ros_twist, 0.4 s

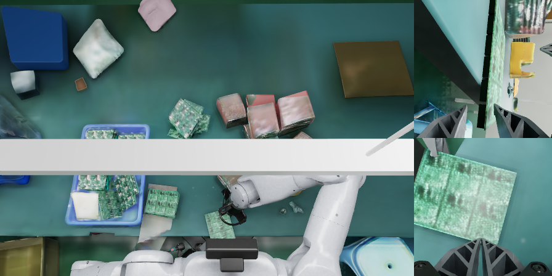R 216 -22 73, -14 24 -96, 88 48 -1, 0. L 100 41 3, 59 -75 -30, 18 -23 95, 23. Camera 52 45 1311, 36 1 -93, 1 -100 -1

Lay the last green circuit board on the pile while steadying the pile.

right_twist: {linear: {x: -0.003, y: 0.006, z: 0.018}, angular: {x: 0.04, y: 0.03, z: 0.01}}
right_gripper: {position: 0.000}
left_twist: {linear: {x: 0.011, y: -0.014, z: 0.012}, angular: {x: -0.08, y: -0.05, z: 0.00}}
left_gripper: {position: 0.024}
